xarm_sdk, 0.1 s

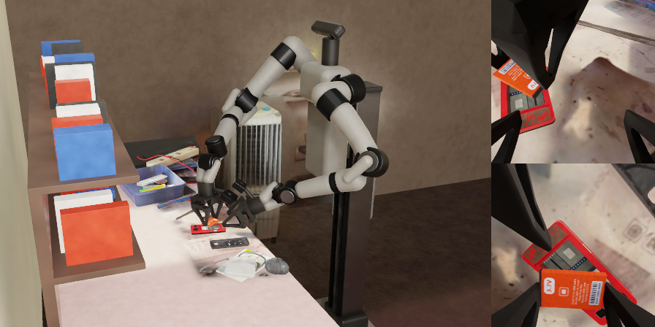R 463 120 37, -7 8 -99, 80 59 -1, 52. L 396 103 24, 78 -41 -47, -47 -88 -2, 89. Camera 912 1700 830, -32 -88 -34, -94 34 0
right.set_servo_cartesian([463.2, 119.6, 36.7, -179.7, -6.0, 126.5])
right.set_gripper_position(487)
left.set_servo_cartesian([396.1, 103.0, 23.5, -178.1, -62.2, -29.7])
left.set_gripper_position(845)

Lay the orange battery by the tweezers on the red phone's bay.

right.set_servo_cartesian([462.7, 121.5, 34.4, -180.3, -6.0, 126.6])
right.set_gripper_position(379)
left.set_servo_cartesian([390.7, 104.8, 14.8, -179.4, -60.8, -28.5])
left.set_gripper_position(843)
